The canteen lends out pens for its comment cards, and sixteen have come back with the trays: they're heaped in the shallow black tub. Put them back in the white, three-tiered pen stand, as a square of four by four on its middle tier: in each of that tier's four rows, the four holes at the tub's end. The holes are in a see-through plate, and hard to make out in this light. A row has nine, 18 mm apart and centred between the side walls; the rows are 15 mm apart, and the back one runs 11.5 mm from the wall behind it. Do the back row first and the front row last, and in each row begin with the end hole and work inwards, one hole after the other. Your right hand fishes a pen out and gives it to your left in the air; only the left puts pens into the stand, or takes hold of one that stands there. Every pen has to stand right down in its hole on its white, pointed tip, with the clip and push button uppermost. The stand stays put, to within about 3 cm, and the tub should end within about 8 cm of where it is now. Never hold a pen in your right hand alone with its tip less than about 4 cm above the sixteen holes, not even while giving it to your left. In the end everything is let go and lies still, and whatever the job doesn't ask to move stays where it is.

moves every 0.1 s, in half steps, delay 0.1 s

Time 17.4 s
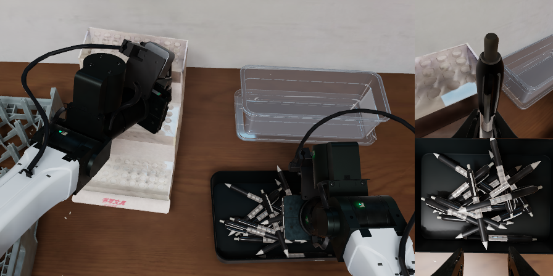C557 R553681328497591542600500507033 L495654375551535578583501445009

R498504500 L510494501
R498504500 L506496500
R498504500
hold
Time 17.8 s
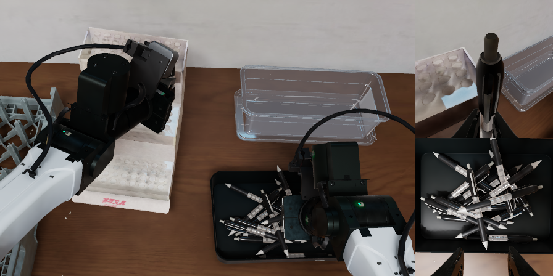C557 R553681328497591541600500507033 L497653375551535579583501445009

hold
hold
R500506506496514506500 L498508504500498500492
R499512512491528514500 L498518508498496502492
R497524526481558525500 L496520506
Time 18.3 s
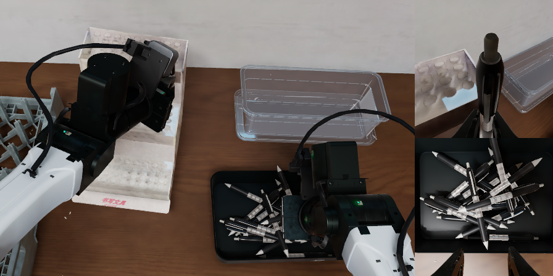C557 R553684328497593538600502502033 L497653376551534579584502446009

R494524540476584537500 L498516504
R493522554472608541500 L498506500
R493524556468624542500
R493528554468630536500
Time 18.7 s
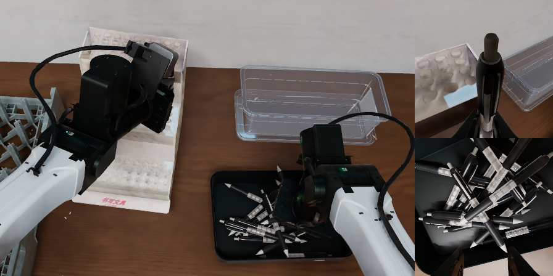C557 R552691333496597523592512464033 L496655377550535579584502446009

R493532550468632532500
R494526538475608523500 L500506498
R496518530483586515500 L500512500496500500492
R499500522492554508500 L502528502494500502492
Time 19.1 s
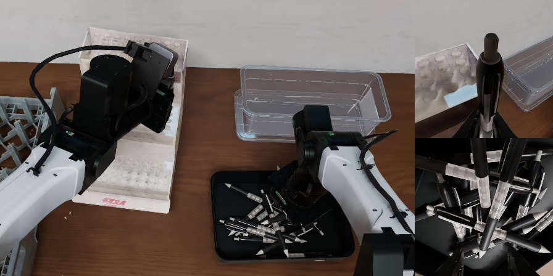C557 R551700339491599507549510414033 L496655377549535579584502447009

R501490518498530504500 L502542504492500504492
R501486516502516502500 L504556506488500503492
R503486514504508500500 L504564506488500505492
R503486512 L504562506488500503492
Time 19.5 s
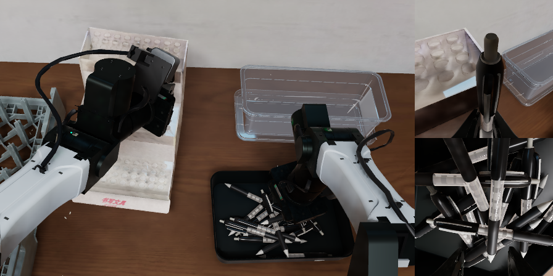C557 R550700339490599505538509408033 L497661378549539578584501447009

R503486510 L502556506488500503492
R503488512 L502540502492500504492
R502492508 L500526500
R502496502 L500512500
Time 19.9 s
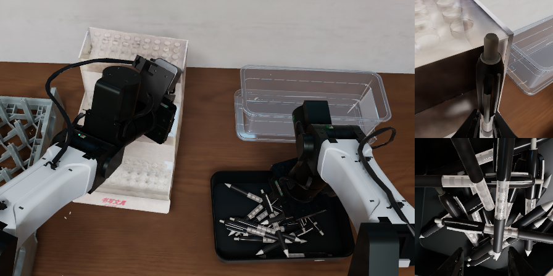C557 R550698341490599507537511408033 L497670378548544576585500447009

L500508498
L500508498
L500508498
L500508498
L500508498
L500508498
L500508498
L500506498
L500506498
L500504498
L500504498
L500504498
L498504500
L498504500
L498504500
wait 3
R500504500498500500485 L498504498498500500514
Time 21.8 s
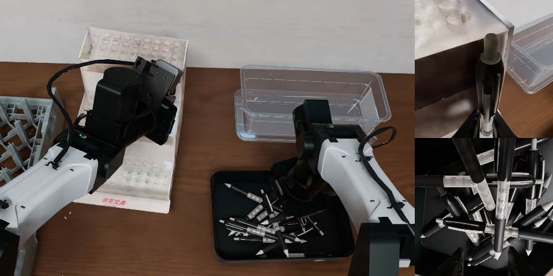C557 R550698341490599507537510408033 L497670378548545575584500446009

R500506500498500500485 L500502498498500500506
R500520498494500500492 L498502500
R500536494488500499500
R501550488482500499500 L494500494
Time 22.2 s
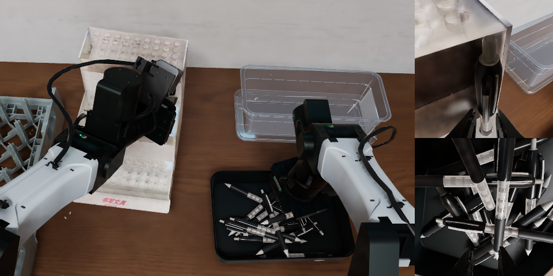C557 R550699341490599506537510408018 L497670378548545575584500446015

R501556486480500499500 L489498487
R501544488486500499500 L474490461
R500532492490500499500 L461472438
R500520496 L449436407503494488513
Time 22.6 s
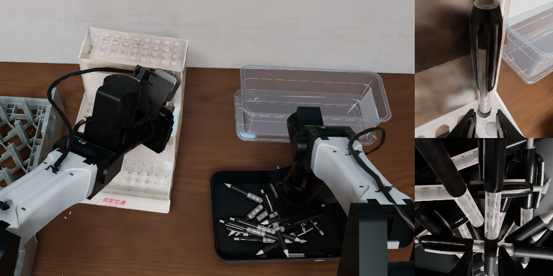C557 R550706339490600498537501407018 L495675373547549573584499446015

R500516496 L438416389501486478513
R500512498 L449426373491466447507
R500510498 L465442368482450421500
R500510498 L489482361470436394500
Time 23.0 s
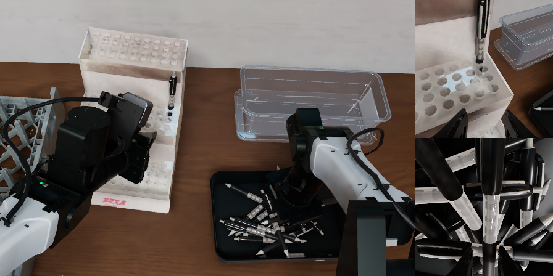C557 R551707339490599497537501407018 L487667355547544577588488454028

R500510498 L510508356461430376500
R500508498 L519524365455428363500
R500506498 L517528379454424357500
R500504500500500500482 L531532412458426356500
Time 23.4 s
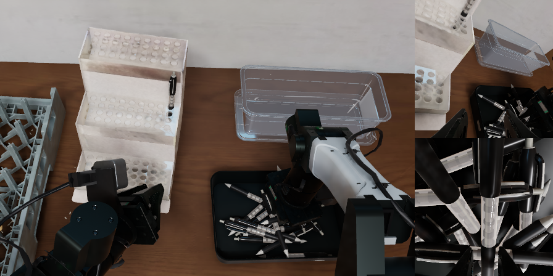C557 R551708338490599496537499407018 L495671327546530584570429488028

R500502498500500500482 L545536438460428356500
R500502498500500500491 L536540470466438382500
R500502498500500500491 L519542485471450410500
R500492500502500500491 L496512502483462439500
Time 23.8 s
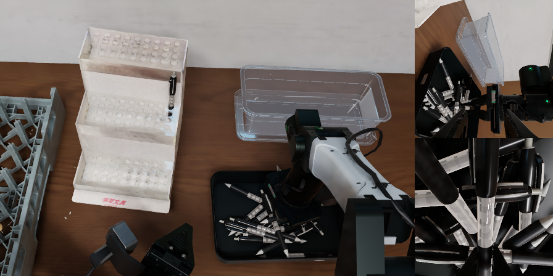C557 R551708338490599496537499407009 L506677317539521590523403513028

R500484502506500500491 L492492508492474462500
R502454504510500501491 L493476510499484474500
R504424508516500501491 L502474506503492482500
R497396510520484501491 L506476504503494486500
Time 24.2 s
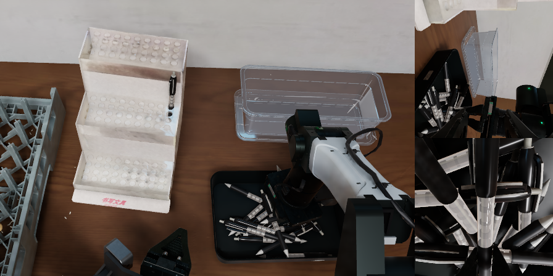C557 R551707338490599495537499407009 L504680318531520593505402520028

R491376518526468499491 L506480502503496490500
R475392513526430497491 L506482502502498492500
R464414504522400495491 L504488502
R450436495518372493491 L504492502
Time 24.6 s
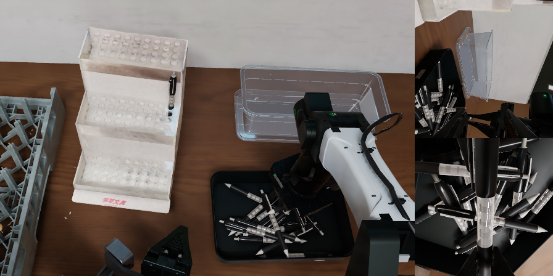C557 R550694338490600499552504415009 L504678318529518594501402519028

R446442495519358491491 L502494500
R448442495520350493491 L502496500
R448442495520346493491
R446444493520344493491
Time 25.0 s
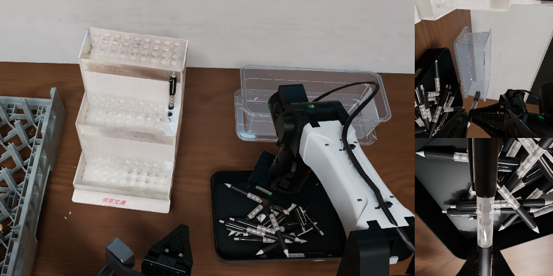C557 R541689336492600496594506466009 L505677318530518594500402519028

R444448493518342493491
R444452491516342495491
R444458491516342495491
R444466491512342497491
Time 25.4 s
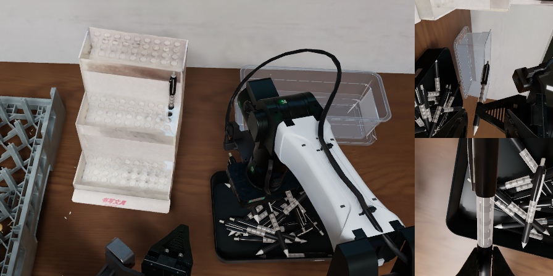C557 R531684334496600497586505550009 L505677318530518594500402519028

R443470489510342495491
R442474491508348496491
R445482489504352494491
R456490490502380496491
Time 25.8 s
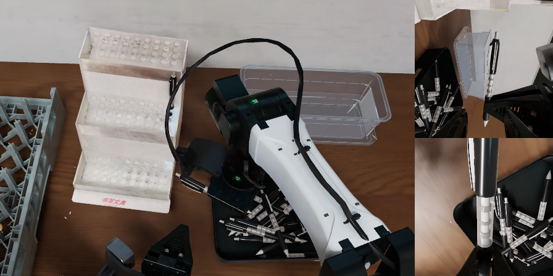C557 R522680332498600498529503596009 L505677318530518594500402519028

R466492492502404496491
R480492497502440498491
R488492499502464498491
R492494500502480498491
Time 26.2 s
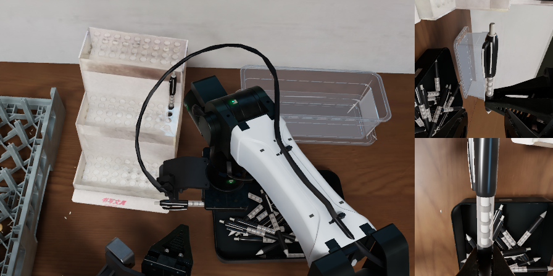C557 R519679331500600498495502600009 L505677318530518594500402519028

R494494498502488498491
R492494498502490500491
R492494498502492500491
R494494498
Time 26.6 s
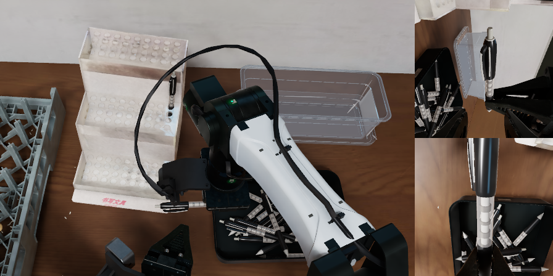C557 R518679331501600498489502599009 L505677318530518594500402519028

R496494500
R498496500
hold
hold
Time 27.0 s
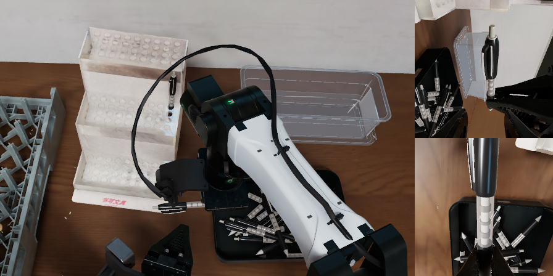C557 R518679331501600499487501599009 L505677318530518594500402519028

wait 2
L510500531500500496500
L519502561500502494500
L515510553
L504520528
L502518506
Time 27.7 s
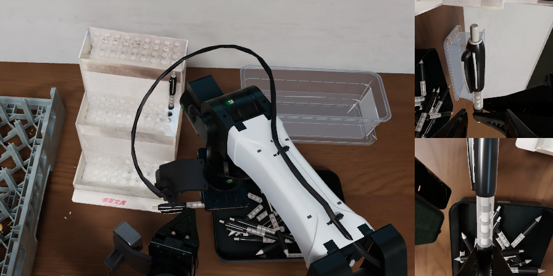C557 R518679331501600499487501599009 L507675324530515594496402517028

L500514506
L498514506
L496514506
L494512506
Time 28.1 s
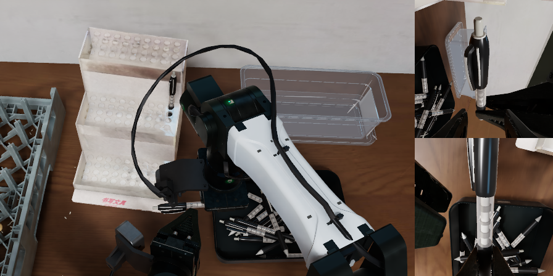C557 R518679331501600499487501599009 L508676325532516594497402518028

L496508504
L501508514
L507508524
L508504528
